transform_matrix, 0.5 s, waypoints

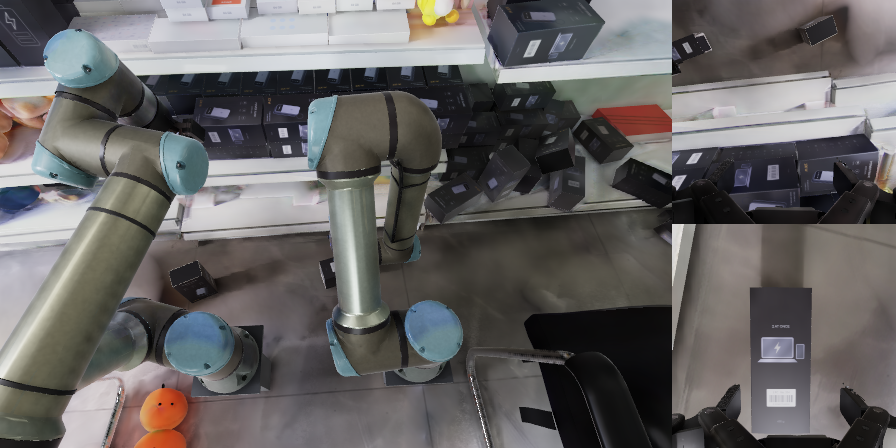R 331 -71 159, 1 0 -100, -97 -26 -1, 88. L 390 283 692, 39 2 -92, 7 100 6, 88. Camera -156 -36 1267, 49 -2 -87, -5 -100 -1
right matrix: 0.257 -0.966 0.007 0.331 -0.966 -0.257 0.000 -0.071 0.002 -0.007 -1.000 0.159; gripper: 0.088
left matrix: -0.919 0.075 0.387 0.390 0.091 0.996 0.023 0.283 -0.384 0.056 -0.922 0.692; gripper: 0.088

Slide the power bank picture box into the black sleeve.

left matrix: -0.902 0.433 0.001 0.374 0.427 0.889 0.164 0.289 0.070 0.148 -0.986 0.429
